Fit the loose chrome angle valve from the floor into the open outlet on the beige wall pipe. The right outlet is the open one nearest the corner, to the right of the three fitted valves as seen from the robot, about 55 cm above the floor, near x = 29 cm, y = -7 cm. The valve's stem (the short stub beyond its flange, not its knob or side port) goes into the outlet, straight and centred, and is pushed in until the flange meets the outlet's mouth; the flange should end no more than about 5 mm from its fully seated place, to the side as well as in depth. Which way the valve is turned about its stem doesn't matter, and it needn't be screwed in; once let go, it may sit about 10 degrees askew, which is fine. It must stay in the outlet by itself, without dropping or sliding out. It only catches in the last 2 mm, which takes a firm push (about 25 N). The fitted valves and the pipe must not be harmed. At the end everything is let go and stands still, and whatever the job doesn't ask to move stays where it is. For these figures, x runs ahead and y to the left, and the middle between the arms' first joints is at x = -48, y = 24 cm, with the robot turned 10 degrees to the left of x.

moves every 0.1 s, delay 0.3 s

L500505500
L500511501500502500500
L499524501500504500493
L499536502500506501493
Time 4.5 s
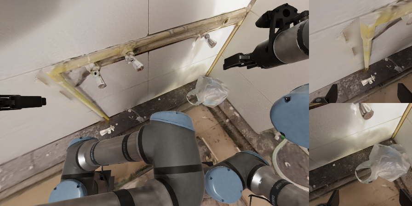C563 R575590334497588547600500508087 L411590294500587549600498505088

L497553503500511501490
L496567503500514502490
L495578503500518502493
L494586503500521503493
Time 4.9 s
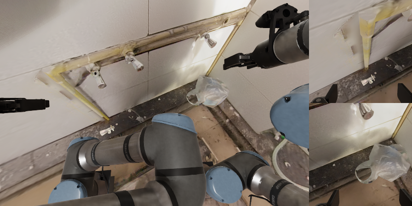C563 R575590334497588547600500507087 L410598294502587549600498500081

L493589502501524503493
L492591502501526503493
L492591501501528503493
L492591501501529503494
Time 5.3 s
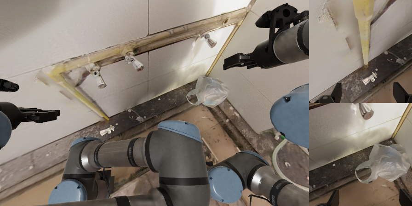C563 R575590334497588547600500507087 L409615295507587549599500486074

L493591501501530503493
L493591501502531503493
L494591501502531503493
L495591502502531503493
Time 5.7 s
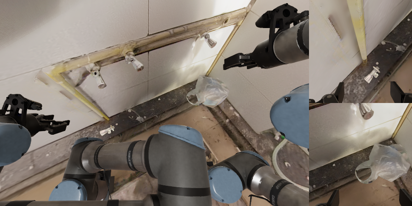C563 R575590334497588547600500507087 L406637295516587547593502463068

L496591503502530503495
L497591503502529502500
L500592505502528502500
L502593506502527502500
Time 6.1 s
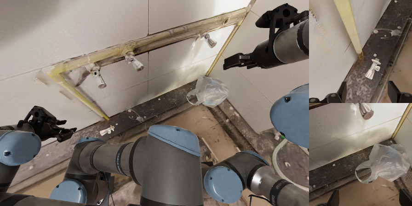C563 R575590334497588547600500507087 L404658296526587543580506441061

L506592508502525502500
L509590509502524501500
L512583511502520501500
L514576512502517501500
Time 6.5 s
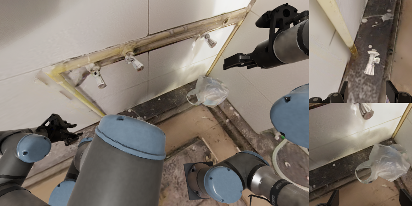C563 R575590334497588547600500507087 L403681297533587537564508424059

L515564512501512501500
L516555511501508500500
L514541510501504500500
L512531508
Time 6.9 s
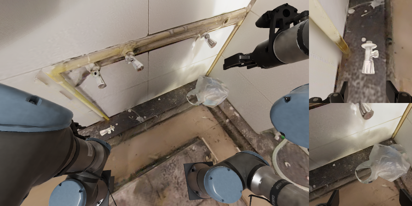C563 R575590334497588547600500507087 L406700300538586533551510415059

L508520506
L506512504
L503506502
L502503501
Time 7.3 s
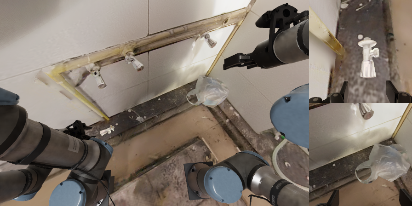C563 R575590334497588547600500507087 L409710302539586532548511413059

hold
hold
hold
hold
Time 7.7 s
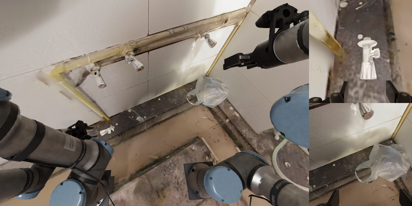C563 R575590334497588547600500507087 L410711303539586532548511413059

hold
L503504501
L506507502
L512517505
L516525508500501500500
L518530510
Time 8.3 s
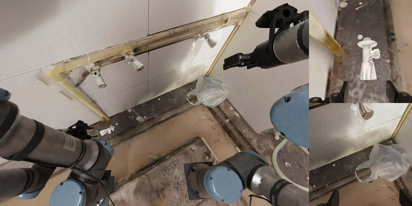C563 R575590334497588547600500507087 L410712303539586532548511413059

L519533512
L517532511
L516530511
L513525509
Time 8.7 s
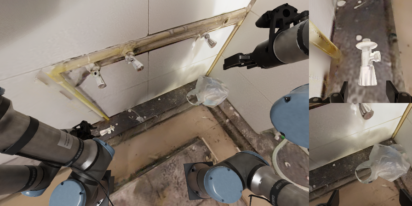C563 R575590334497588547600500507087 L414719305540586532548511413059

L510522508
L508517506
L505513505
L503508503500500500460
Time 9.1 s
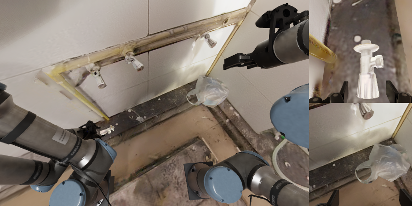C563 R575590334497588547600500507087 L418725307540586532547511413059

L501505502500500500460
L500502501500500500460
hold
L500500501500500500460
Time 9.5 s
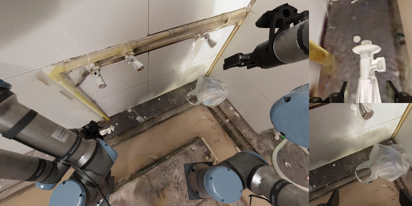C563 R575590334497588547600500507087 L419728308540586532547510413051

L500500500500500500467
L500500500500500500467
L500500500500500500467
hold
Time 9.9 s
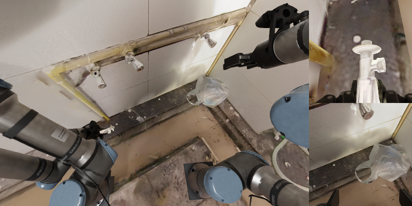C563 R575590334497588547600500507087 L419728308540586532547510413034

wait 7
L500496500
L500492499
L504484498498501500490
L509478498496501500490
L526471497492502499490
L541466497488502498490
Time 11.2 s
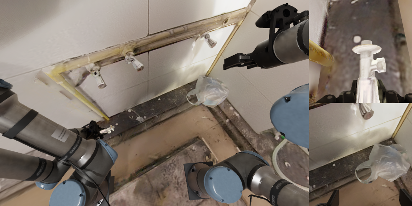C563 R575590334497588547600500507087 L419727308540586532547510413034

L561463499486500498490
L576462501484497498490
R503500500500501500500 L584463503485494498490
R507500499500502500500 L589464505487491498490
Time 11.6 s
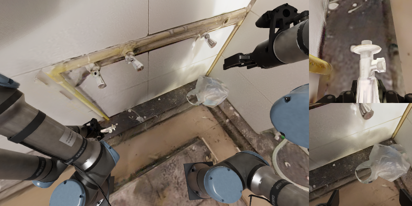C563 R575590334497588547600500507087 L426720308541588525546503411034

R516500498500505500500 L587466507489489498490
R524500497500507500500 L585467508492487498490
R535500495500510500500 L582467511495485498490
R543500493500513500500 L579467512496484498490
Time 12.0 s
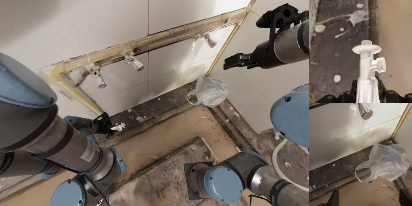C563 R577590334498588547600500506087 L449710309542590516552491415034

R551500490500515500500 L576467514498483498490
R556500488500517500500 L574467515500483498490
R560500484500519500500 L573466517501482498490
R563500481500520500500 L572466518502482498490
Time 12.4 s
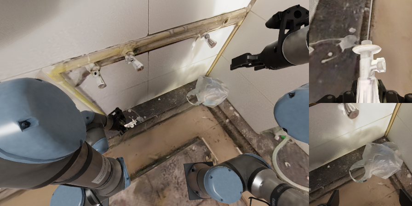C563 R585590333502588547600500498087 L466704312541590517561487422034

R563500478500520500500 L572464521503481498490
R563500475500520500500 L573463522504480497490
R559500474500519500500 L577461525504479497490
R556500473500518500500 L580460528505478496490
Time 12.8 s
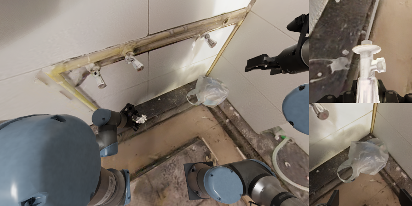C563 R599590329509588547598500482087 L483696316539589523572486432034

R549500474500516500500 L584458531505478495490
R543500476500514500500 L588456534505477494490
R533500480500511500500 L590454536505477493490
R525500484500509500500 L592453538505477492490
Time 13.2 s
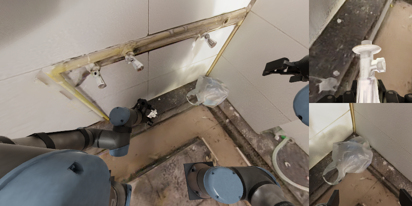C563 R615590322517588544594500465087 L504686323536587534584487447034

R516500490500506500500 L592452540505478491490
R510500494500503500500 L592452541504479490490
R505500497 L591451542503480489490
R503500498 L590450543503480488490
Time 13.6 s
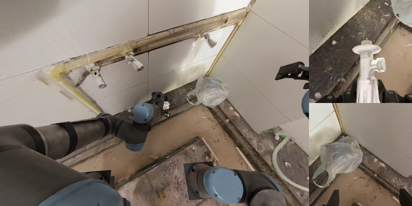C563 R621590318520588543591500458087 L523676331533584543591484461034

L588449543502481487490
L587448544501481486490
L585446545500482484490
L584445546499482483490
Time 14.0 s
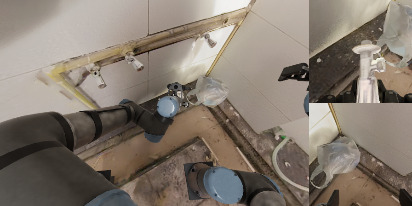C563 R622590317521588543590500457087 L548663342533579552594475478034

L581442546498482483490
L579440547497482482490
L575436547497482482490
L572434547496481481490
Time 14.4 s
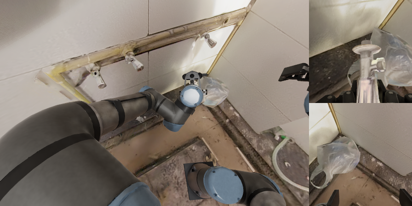C563 R622590317521588543590500457087 L566652352535575556593463491034

L568430547496481481490
L564427547495481481490
L558424547495481481490
L553421548495481482490
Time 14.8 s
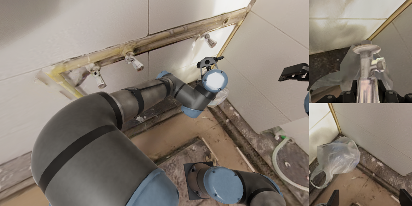C563 R622590317521588543590500457087 L584637363538571559586449506034

L544422546495482483490
L537423545496483485490
L528429542496485488490
L521435539497487490490
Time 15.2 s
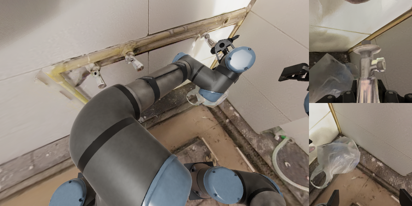C563 R622590317521588543590500457087 L600617376539567563573436523034

L514446534497490493490
L508455531498493495490
L503466525499495496490
L500475520499497498490
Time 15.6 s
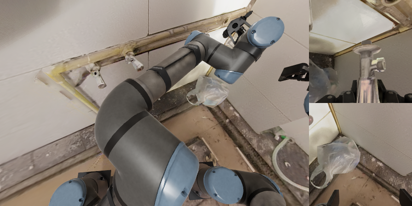C563 R622590317521588543590500457087 L606602385538566565565431532034

L499484514
L499490509
L499494505
L499497503
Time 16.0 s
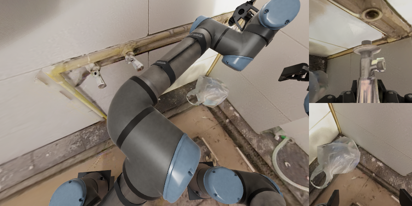C563 R622590317521588543590500457087 L607595390537566565562430535034

L498498502
L498499502
L498499501
hold
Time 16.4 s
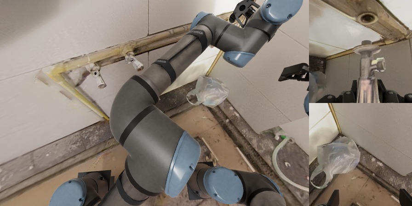C563 R622590317521588543590500457087 L607594391537566565561430536034

hold
hold
hold
L499499502
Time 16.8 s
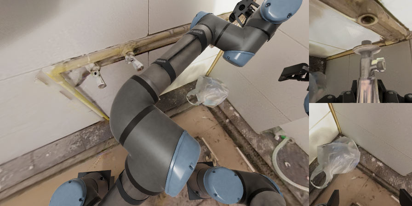C563 R622590317521588543590500457087 L607594392537566565562430536034

L498499505
L495500511
L494500516
L492502520
L491502522
L491502521
L492502519
L493502516
